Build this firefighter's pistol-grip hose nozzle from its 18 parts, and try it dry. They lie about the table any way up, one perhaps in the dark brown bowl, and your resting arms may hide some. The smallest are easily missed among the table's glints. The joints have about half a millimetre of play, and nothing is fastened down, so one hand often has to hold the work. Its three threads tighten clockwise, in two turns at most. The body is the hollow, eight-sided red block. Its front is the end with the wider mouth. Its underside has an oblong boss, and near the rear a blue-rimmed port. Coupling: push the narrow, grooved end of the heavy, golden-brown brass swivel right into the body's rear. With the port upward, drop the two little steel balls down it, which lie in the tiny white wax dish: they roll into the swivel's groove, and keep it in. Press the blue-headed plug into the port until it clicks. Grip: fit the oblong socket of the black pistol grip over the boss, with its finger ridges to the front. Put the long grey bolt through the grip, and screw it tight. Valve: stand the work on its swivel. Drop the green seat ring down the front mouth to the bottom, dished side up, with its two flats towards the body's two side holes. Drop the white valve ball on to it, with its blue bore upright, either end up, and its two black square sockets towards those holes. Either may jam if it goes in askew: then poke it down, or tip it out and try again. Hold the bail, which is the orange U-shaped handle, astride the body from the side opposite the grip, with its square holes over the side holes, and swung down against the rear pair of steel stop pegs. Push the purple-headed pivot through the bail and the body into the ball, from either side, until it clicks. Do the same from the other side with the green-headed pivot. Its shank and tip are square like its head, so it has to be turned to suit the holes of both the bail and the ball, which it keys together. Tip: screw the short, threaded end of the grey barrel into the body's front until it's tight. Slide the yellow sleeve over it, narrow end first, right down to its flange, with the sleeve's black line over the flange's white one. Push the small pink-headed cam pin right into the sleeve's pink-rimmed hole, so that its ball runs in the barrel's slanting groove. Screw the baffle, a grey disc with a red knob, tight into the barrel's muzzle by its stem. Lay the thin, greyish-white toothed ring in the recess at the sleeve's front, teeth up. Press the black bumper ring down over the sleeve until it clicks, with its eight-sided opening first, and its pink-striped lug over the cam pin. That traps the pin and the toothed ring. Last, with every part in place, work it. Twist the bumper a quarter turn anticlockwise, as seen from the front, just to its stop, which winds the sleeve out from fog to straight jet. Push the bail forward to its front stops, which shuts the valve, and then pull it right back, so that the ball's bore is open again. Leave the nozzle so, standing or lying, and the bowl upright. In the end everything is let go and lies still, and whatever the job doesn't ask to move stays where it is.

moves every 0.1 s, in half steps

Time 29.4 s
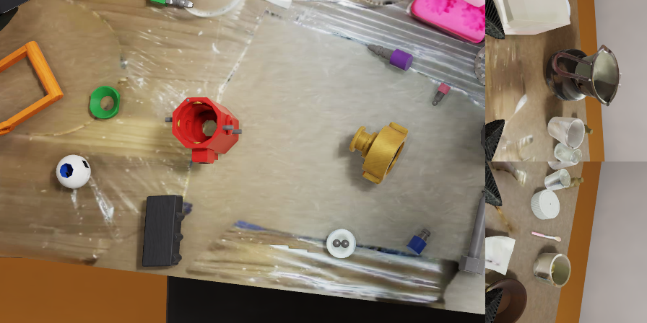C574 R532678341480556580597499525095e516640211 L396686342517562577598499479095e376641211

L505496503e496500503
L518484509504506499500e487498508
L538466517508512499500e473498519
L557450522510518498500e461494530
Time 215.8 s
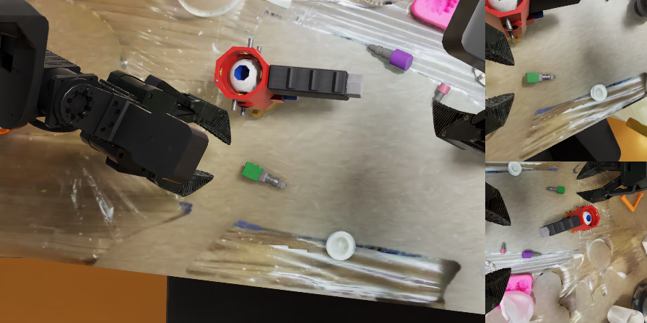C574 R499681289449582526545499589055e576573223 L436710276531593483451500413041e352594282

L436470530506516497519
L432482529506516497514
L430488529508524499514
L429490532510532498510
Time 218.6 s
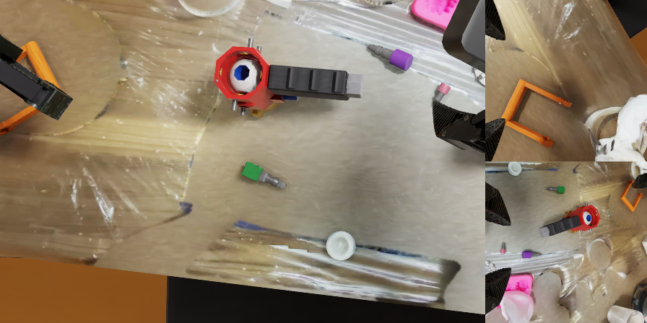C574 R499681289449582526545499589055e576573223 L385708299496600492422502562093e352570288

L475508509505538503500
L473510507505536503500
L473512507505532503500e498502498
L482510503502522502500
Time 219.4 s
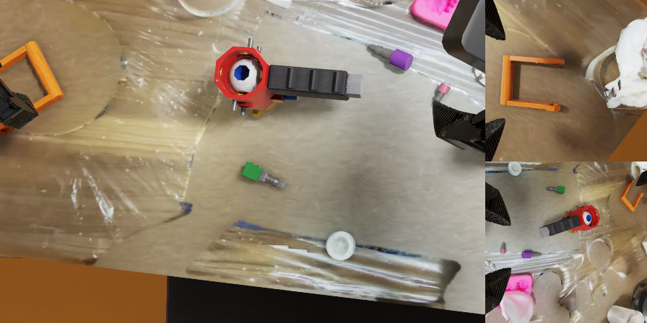C574 R499681289449582526545499589055e576573223 L376712302492600500446495584093e352570288

L493510497500510500500
L494510499500510500500
L496510499500510500500
L498506498
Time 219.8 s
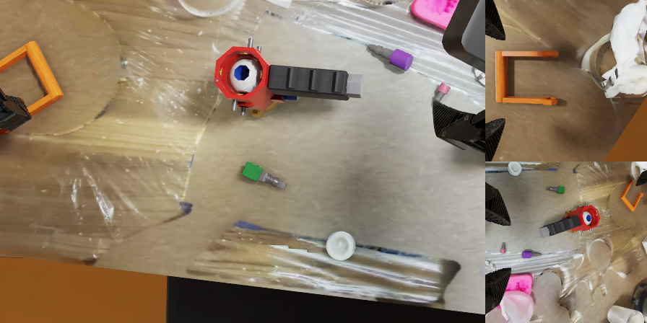C574 R499681289449582526545499589055e576573223 L374713303491600502452494587093e352571288

L503504495
L506502497
L506502497
L506502497
L506502497
L506502497
L504500497
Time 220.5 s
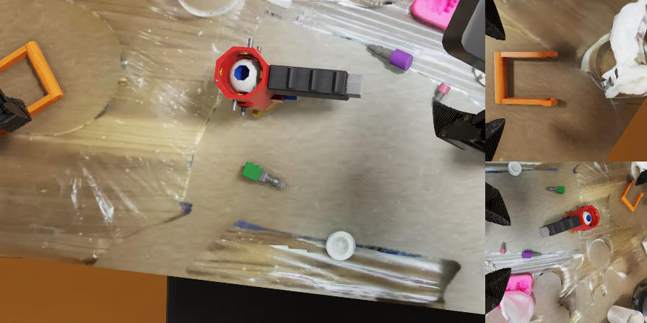C574 R499681289449582526545499589055e576573223 L374714303491600501452494588093e352571288

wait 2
L502518500497500496500
L502532500497500492500
L498528498497500494500
L497524496
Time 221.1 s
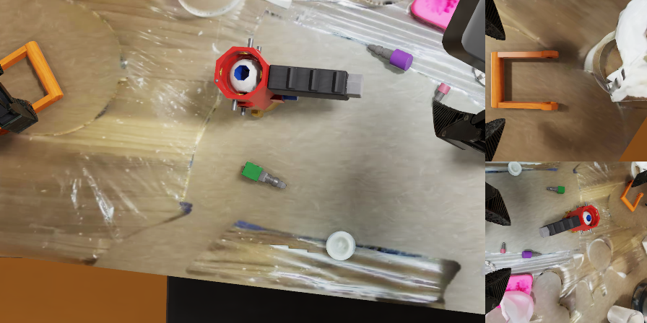C574 R499681289449582526545499589055e576573223 L374718303495600499452498588093e353574288

L496522499
L500520498500502498500
L502512500
L500512500
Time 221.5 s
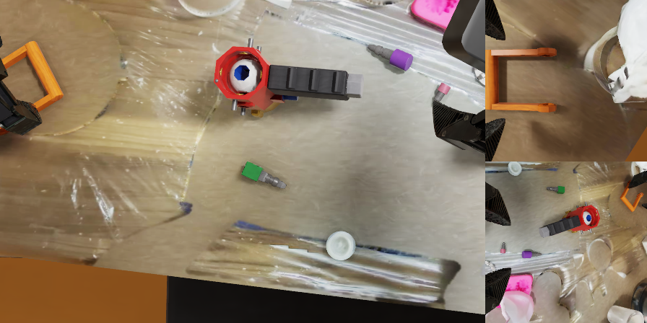C574 R499681289449582526545499589055e576573223 L374722303496600499453499588093e353577288

L498514500
L500516498
L500516500
L502510500
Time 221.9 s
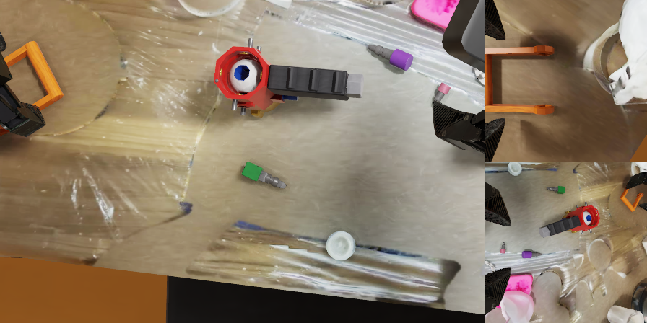C574 R499681289449582526545499589055e576573223 L374724302496600499453499588093e354579288

L502504502500500500460
L502500502500500500460
L502500502500500500460
L500498500500500500460
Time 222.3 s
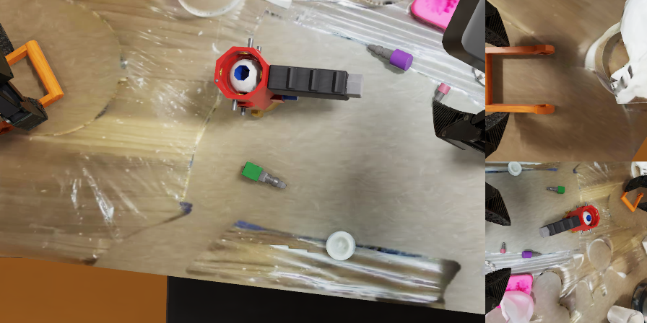C574 R499681289449582526545499589055e576573223 L374724303496600499453499588077e354579288

L498498500500498500460
L498498500500498500460
hold
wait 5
L502474500
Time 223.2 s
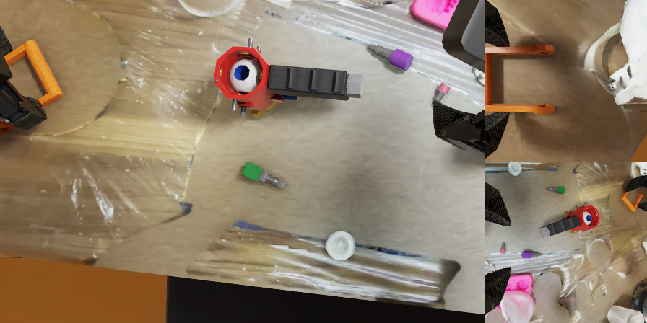C574 R499681289449582526545499589055e576573223 L374723302496600499452499588077e354578288

L504448499498498500490
L515442503495484497490
L525448502491470496490
L529460503489466496490
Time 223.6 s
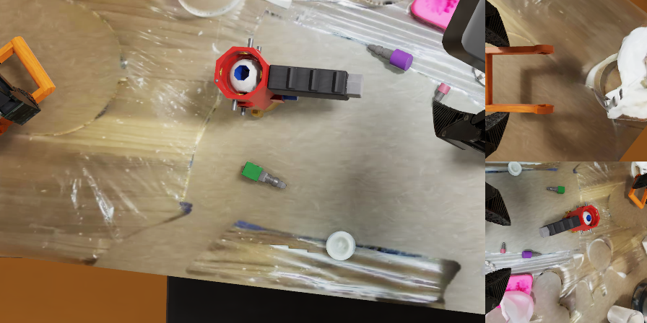C574 R499681289449582526545499589055e576573223 L377713301498600493440504580077e351572288

L530472507491466496490
L523482506491466496490
L521486504489464496490
L519490503489464496490
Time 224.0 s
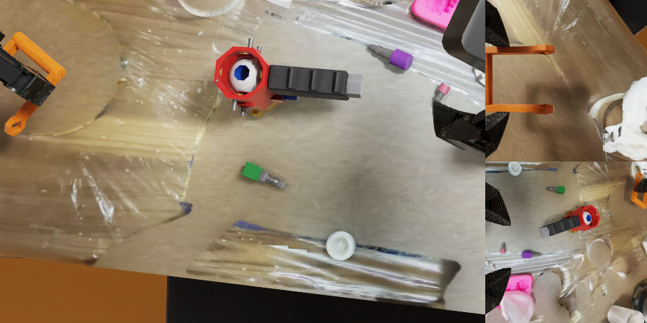C574 R499681289449582526545499589055e576573223 L383709301504599485422512561077e351571288

L518494501489466496490
L516496499487466496490
L516496501487464496490
L517498503489466496490
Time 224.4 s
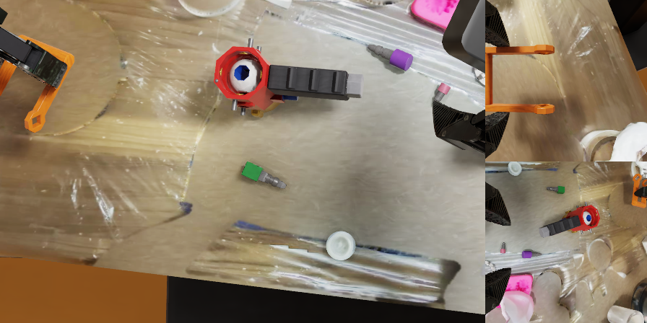C574 R499681289449582526545499589055e576573223 L387707301512597478410520538077e352573288

L514500501489466498490
L512500498487466498490
L514500497487466496490
L512500500487466496490
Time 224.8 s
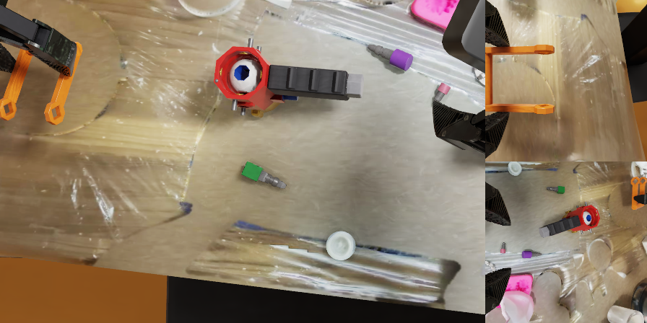C574 R499681289449582526545499589055e576573223 L391706301521594473404525512077e351576287

L512502500487464498490
L512502500487464498490
L514502497487466496490
L512504498487466496490
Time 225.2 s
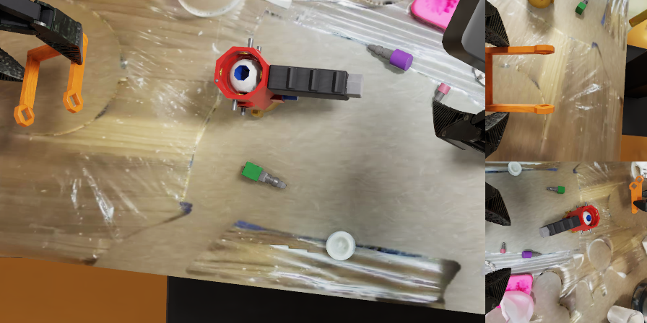C574 R499681289449582526545499589055e576573223 L395706301530591471405527485077e350578286

L514504497487466498490
L514504497486466499490
L514506497485466497490
L509508496487466496490
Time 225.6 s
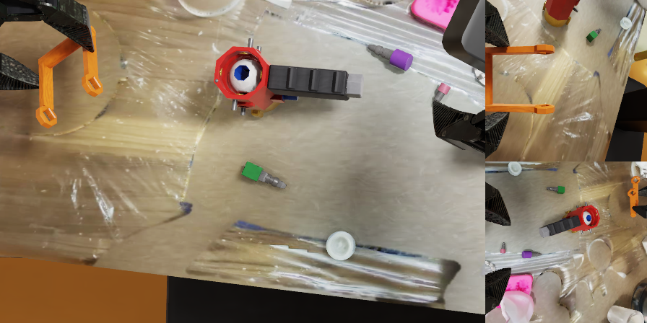C574 R499681289449582526545499589055e576573223 L399705301539587471411527463077e349581285

L511508492486466499490
L515506493486466499490
L519506492485466497490
L517508491485466497490
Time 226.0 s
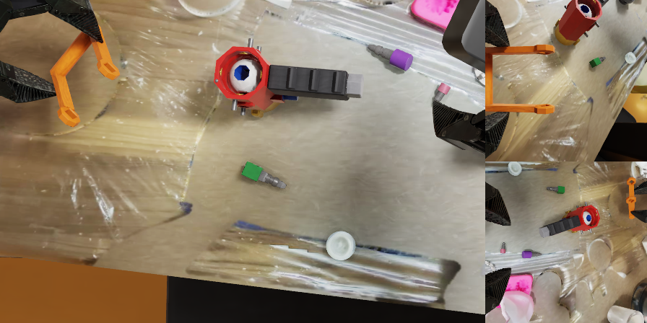C574 R499681289449582526545499589055e576573223 L403706301550583474427524436077e346584282

L517508491485466497490
L521508490483466497490
L525508491483466495490
L529508493485466495490
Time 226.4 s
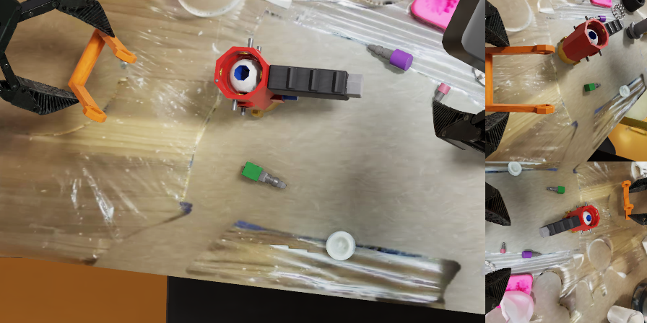C574 R499681289449582526545499589055e576573223 L408706301558579479446518418077e343586280

L529510491485468497490
L535512491483468495490
L539512493482468493490
L551520489482468493490
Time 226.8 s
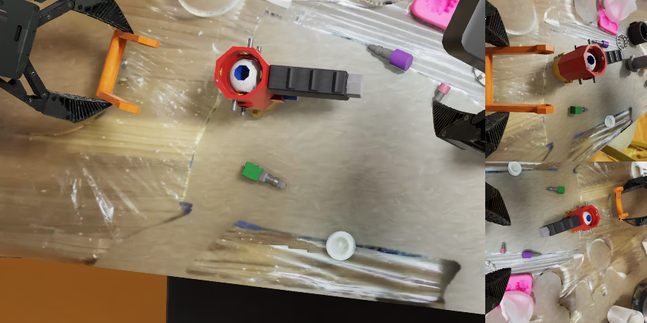C574 R499681289449582526545499589055e576573223 L416708301566574485468510406077e343589278

L559522487483470495490
L544518486487482496490
L537516489493490497490
L531520494496492499490
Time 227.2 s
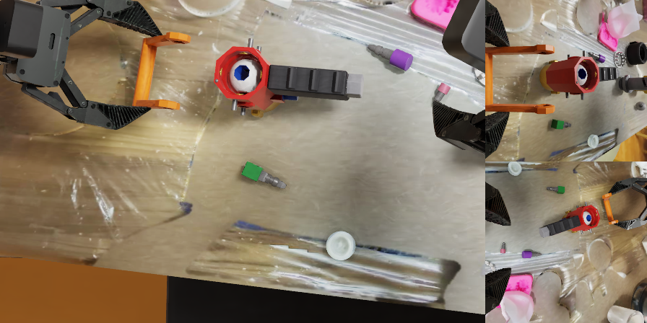C574 R499681289449582526545499589055e576573223 L424711299569571489481503402077e345593278

L533518492496496499490
L526516495498496498490
L520514498498496500490
L516512497
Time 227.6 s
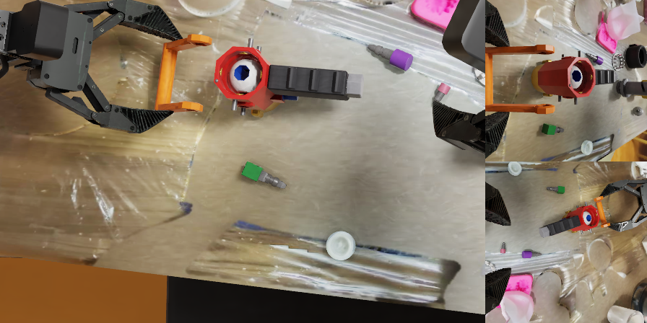C574 R499681289449582526545499589055e576573223 L429714298570570489484501401077e347596279

L516510497498498500490e503514495
L514510497498496498490e503516493
L511510496
L511510496
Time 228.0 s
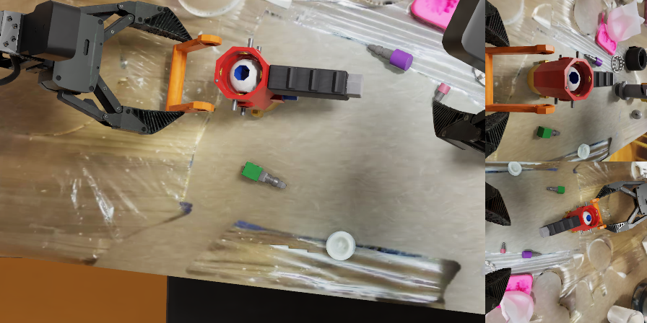C574 R499681289449582526545499589055e576573223 L432715298571570490485500401077e348598278

L510506498
L504504499
L500504500
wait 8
L504504499498498502490
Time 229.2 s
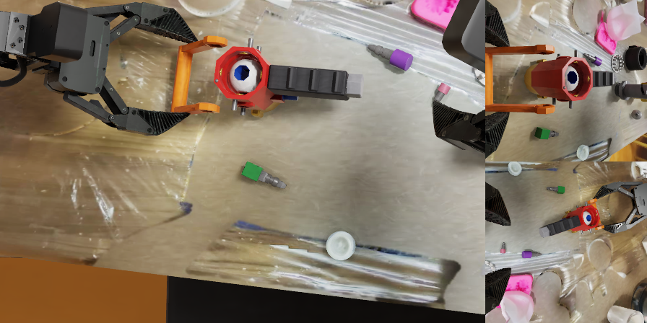C574 R499681289449582526545499589055e576573223 L432716298571570490486500401077e349598279

L508506499
L515504495500500502490
L513506495501502504490
L509502496
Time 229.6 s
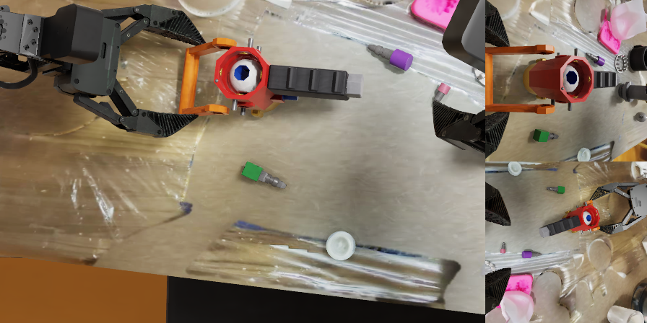C574 R499681289449582526545499589055e576573223 L434717298569572490486499401077e351599280

L504498499
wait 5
L500500500
L506500499
L510500498
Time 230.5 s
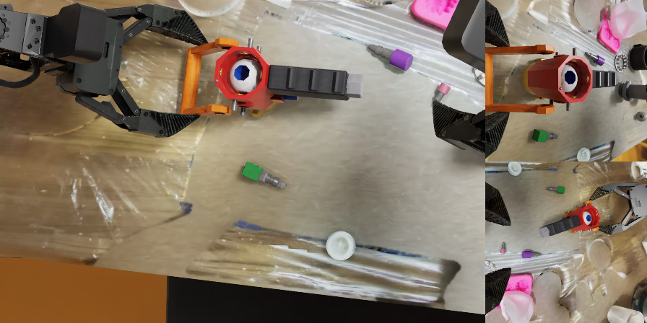C574 R499681289449582526545499589055e576573223 L435717297569572490486499401077e351598280

L514498499
L514498499
L514498501
L514498499
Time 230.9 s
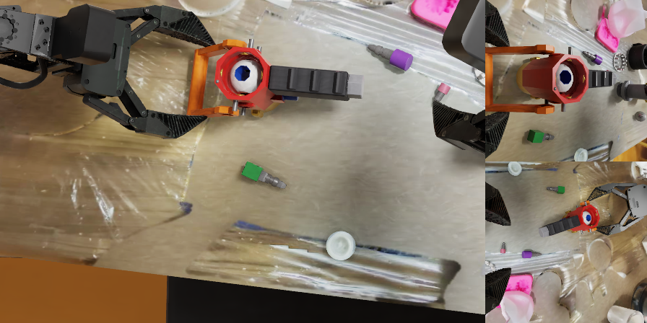C574 R499681289449582526545499589055e576573223 L437717297569572489486499401077e352599281

L516498499
L518498499
L514498499
L514498499
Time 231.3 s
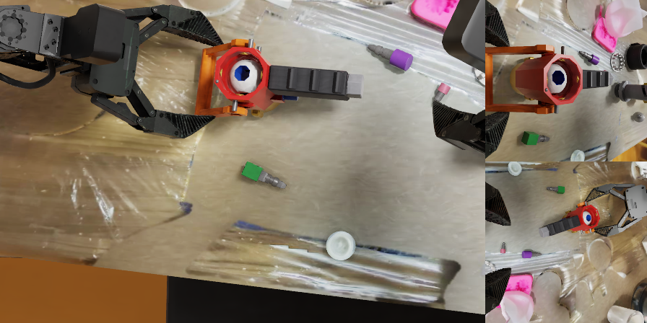C574 R499681289449582526545499589055e576573223 L439717297569572490486499401077e353599281

L516500497
L514498497
L508498499
L502500500
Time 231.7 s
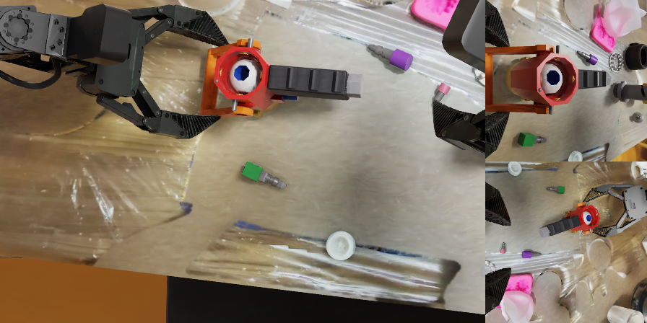C574 R499681289449582526545499589055e576573223 L441717297569572490486499401077e354599281

hold
hold
L500500500
L498500500
L500500500
L504500499
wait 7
R489516516497504492486
R477532531491508485486
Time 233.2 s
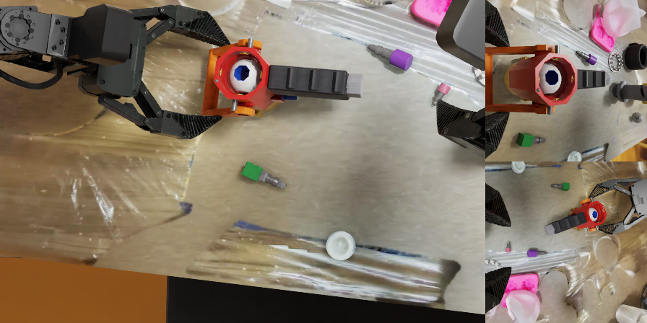C574 R499684290454585525547500588049e576577226 L441717297569572490486499401077e354599282

R460542538491506483483
R464554537492506481489
R472542525494504489493
R473542521494500491500
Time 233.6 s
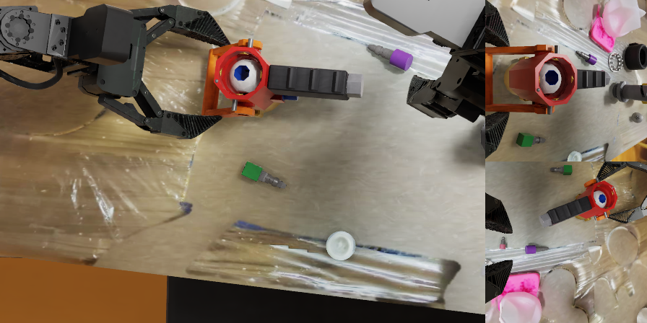C574 R495694295465591521550500586035e570591237 L441717297569572490486499401077e354599282

R483550519494500489500
R477550517494500491500
R486528511497500494500
R490522510499500496500
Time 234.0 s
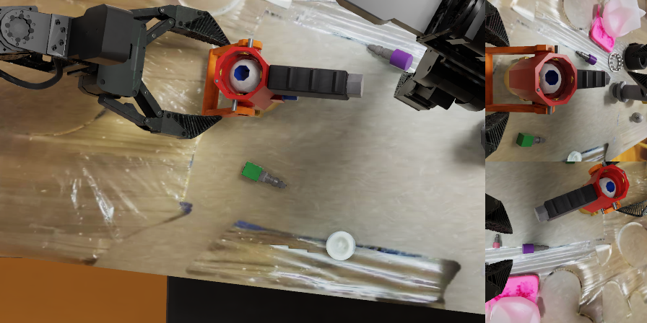C574 R492702298470594518551500586034e564599243 L441717297569572490486499401077e354599282

R496526511
R493528505498500498500
R494522503
R494518503498500498500
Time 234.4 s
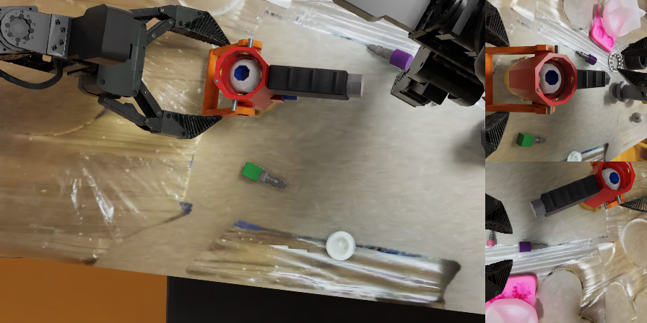C574 R491706299471594517551500586034e562602245 L441717297569572490486499401077e354599282

R497516505
R497514505
R496514503500500498500
R496516503
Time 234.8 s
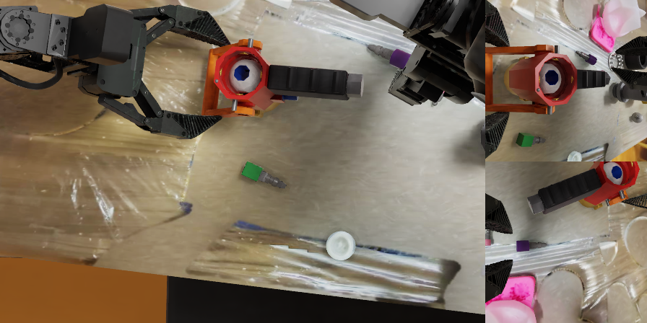C574 R490709300472595517551500586034e560604246 L441717297569572490486499401077e354599282

R498510500
R500504500
hold
hold
R496520501
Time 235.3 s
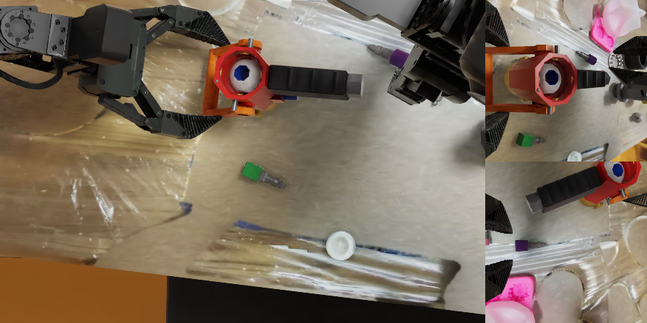C574 R490710300473595517551499586034e560605246 L441717297569572490486499401077e354599282

R494534503501498504500
R493530497
R499526496
R494522499500498502500
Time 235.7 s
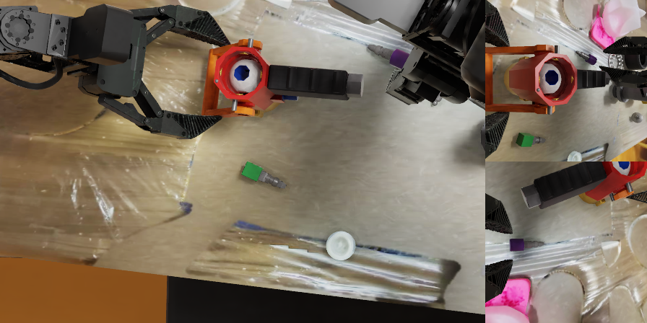C574 R489715301470594517550500587034e558607246 L441717297569572490486499401077e354599282

R494522499
R497518496
R496514499
R496514501
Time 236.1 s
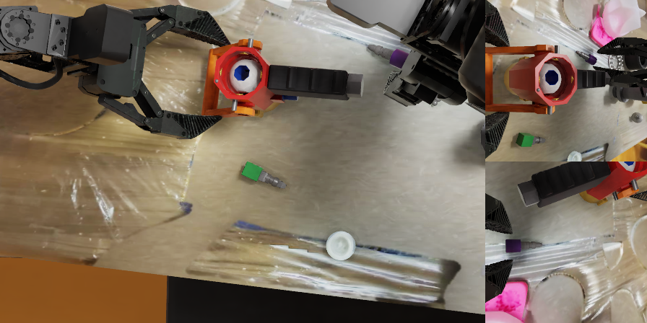C574 R488719301470594517550500587034e557608247 L441717297569572490486499401077e354599282

R496516501
R496516499
R495512497
R498506498500500500465
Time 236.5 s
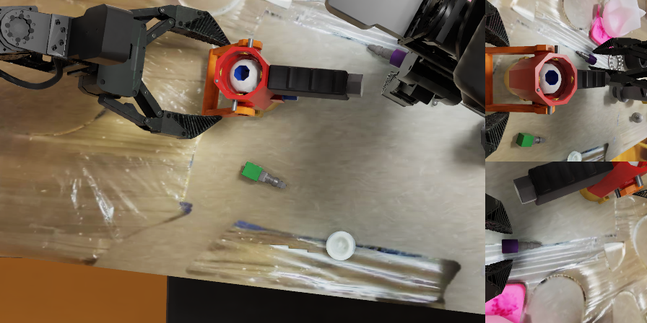C574 R487721301470594517550500587030e556610247 L441717297569572490486499401077e354599282

R500502500500500500465
R502502500500500500474
R502502500500500500483
R502502498500500500483
R502502498500500500483
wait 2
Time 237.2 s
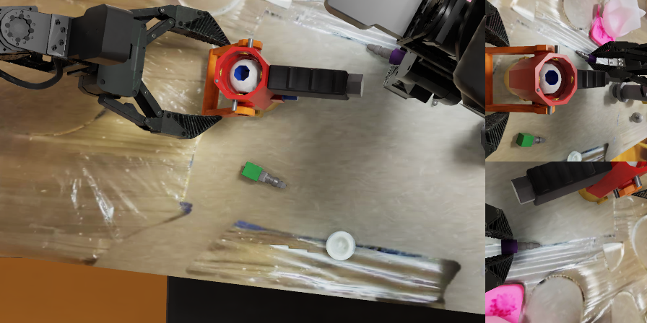C574 R487721302469594517550500587017e556609247 L441717297569572490486499401077e354599282

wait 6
R508474499
R512446498
R539422501503504504490
R567414498505508505490
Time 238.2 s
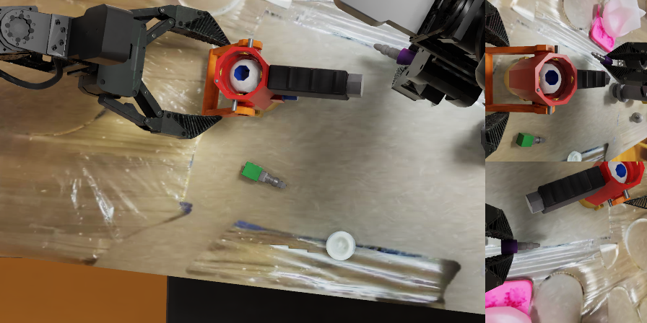C574 R492711299468593517551501586017e562603244 L441717297569572490486499401077e354599282

R568420473501520508490
R544426453501528514490
R513448447501530518490
R497466450499532516490
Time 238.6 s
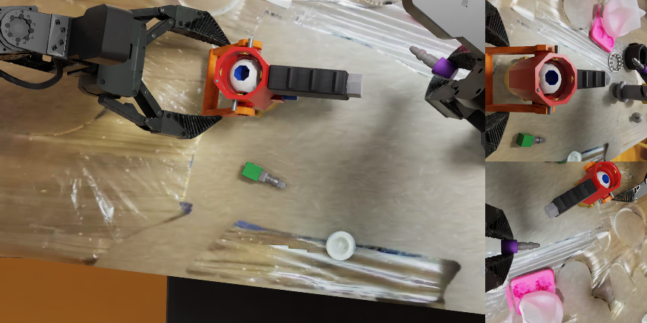C574 R498698292463589525566506575017e572590232 L441717297569572490486499401077e354599282

R477480451497534519490
R472484458497534519490
R468492457495534517490
R464496458495534517490
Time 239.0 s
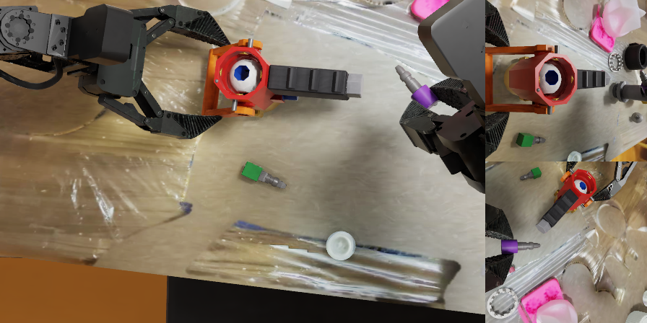C574 R492695285460585535581516556017e574587226 L441717297569572490486499401077e354599282

R456498459493534518490
R456502459493534518490
R447502465493534520490
R444506462493534520490
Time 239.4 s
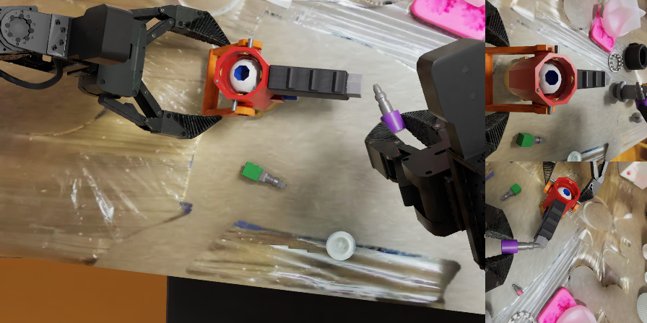C574 R484695280460581543590527533017e573591222 L441717297569572490486499401077e354599282

R437508465493534518490
R430510464491534518490
R421510468491532520490
R419516470493530518490e458578494
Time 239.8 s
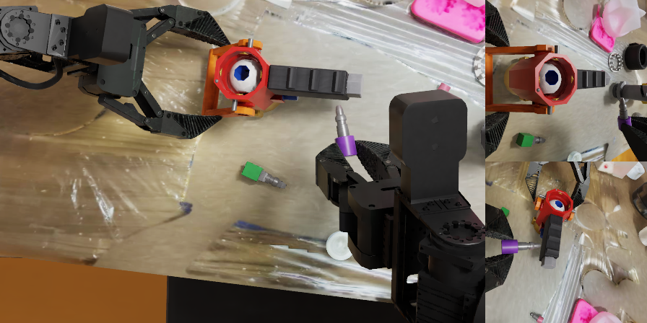C574 R472697275462578550592539509017e568602219 L441717297569572490486499401077e354599282

R439514479496522511490e465560498
R437514487496516509490
R433516502498516509490
R422520496498516511490
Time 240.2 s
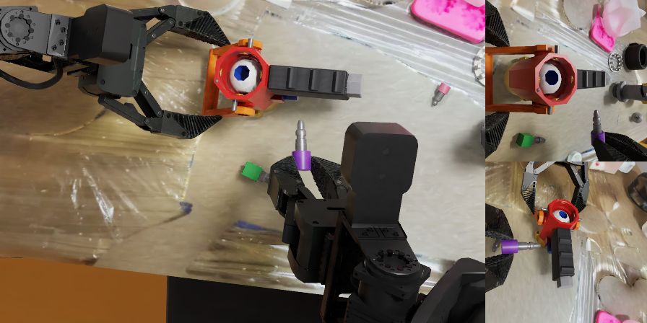C574 R460700273464577553590544496017e559614219 L441717297569572490486499401077e354599282

R442514494498512509490
R453514497497506507490
R462514505498506502490
R463512509
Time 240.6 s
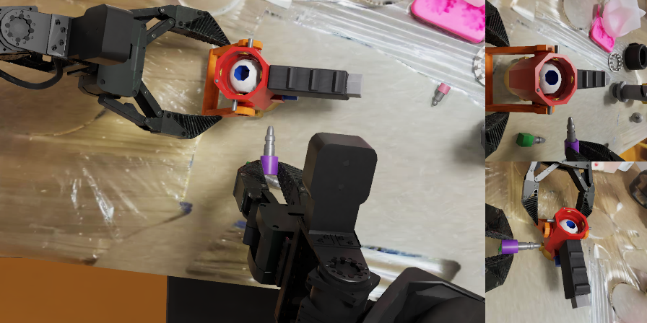C574 R452704272465577553588546491017e552622217 L441717297569572490486499401077e354599282

R467508508501504504490
R475506507
R481506506
R483504505500502502490
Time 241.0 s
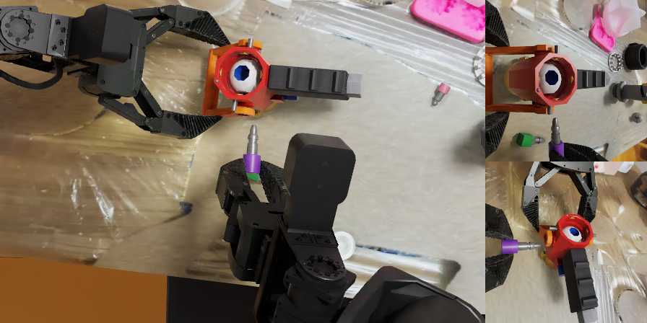C574 R447705273465577554587547490017e548626217 L441717297569572490486499401077e354599282

R483504505
R483504505500504502490
R483504505
R489502504
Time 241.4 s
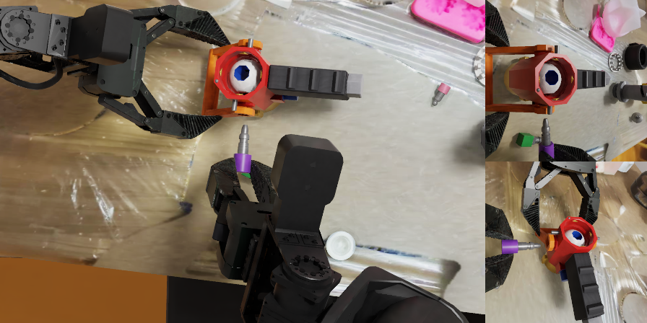C574 R444706274465576554587548488017e545628217 L441717297569572490486499401077e354599282

R495500505
R499498504
R499498504
R499498504
R499498504
R499498504
R499498504
R499498504
R498498502
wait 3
R499498506500504500490
R500498510500506498490
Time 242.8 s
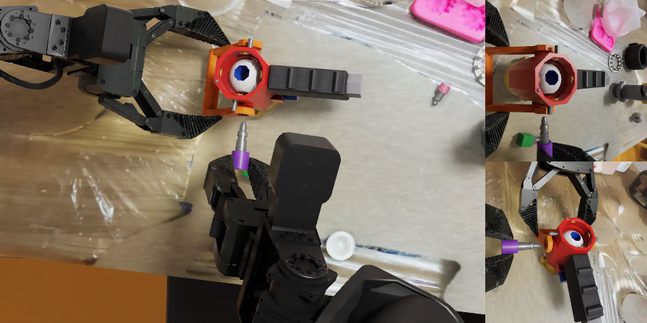C574 R444706275466576555587548487017e544629217 L441717297569572490486499401077e354599282

R499498506
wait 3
R500500502
R502498502
R501500506
R502500510
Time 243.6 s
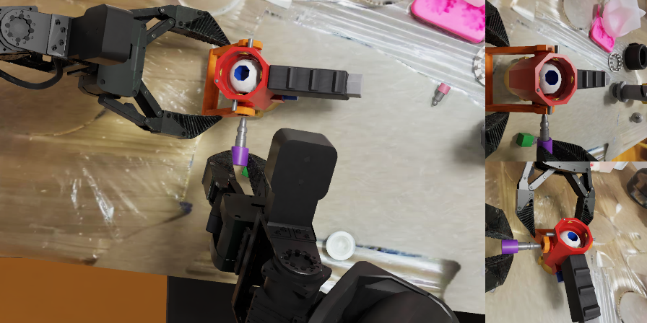C574 R444706276467577555587547486017e543629217 L441717297569572490486499401077e354599282

R502500512
R502500512
R502500512
R502500512
